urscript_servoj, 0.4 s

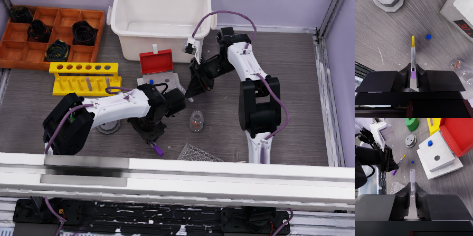R joints 11 125 106 -70 -59 -55, 369 -92 133, -17 85 -50, 87 -12 -48, 10. L joints -54 116 88 -66 -18 -97, 234 21 58, 21 23 -95, 69 -73 -3, 13. Camera -391 -88 1284, 50 2 -87, 5 -100 0
servoj([0.1969, 2.1788, 1.8432, -1.2279, -1.0329, -0.9661]) # right
rq_move(225) # right
servoj([-0.9367, 2.0214, 1.5333, -1.1509, -0.3060, -1.6922]) # left
rq_move(218) # left

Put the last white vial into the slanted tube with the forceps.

servoj([0.1985, 2.1876, 1.8508, -1.2322, -1.0271, -0.9667]) # right
rq_move(255) # right
servoj([-0.9861, 2.0795, 1.4918, -1.1214, -0.4982, -1.8166]) # left
rq_move(254) # left
